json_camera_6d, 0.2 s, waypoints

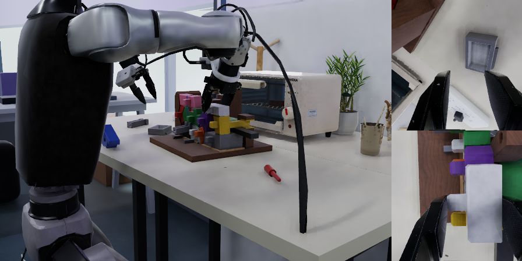R 43 -52 944, -25 77 59, 88 -8 47, 45. L -136 -94 1162, 46 85 24, -85 35 41, 33. Camera 236, 0 -98 -19
{"right": {"position": [0.043, -0.052, 0.944], "rotation": [-0.411, -0.638, 0.651, 0.877, -0.081, 0.474], "gripper": 0.045}, "left": {"position": [-0.136, -0.094, 1.162], "rotation": [-0.264, 0.387, -0.883, -0.846, 0.347, 0.405], "gripper": 0.033}}

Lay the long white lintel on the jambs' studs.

{"right": {"position": [0.044, -0.051, 0.943], "rotation": [-0.409, -0.633, 0.657, 0.878, -0.076, 0.472], "gripper": 0.032}, "left": {"position": [-0.137, -0.094, 1.160], "rotation": [-0.261, 0.381, -0.887, -0.847, 0.350, 0.399], "gripper": 0.033}}
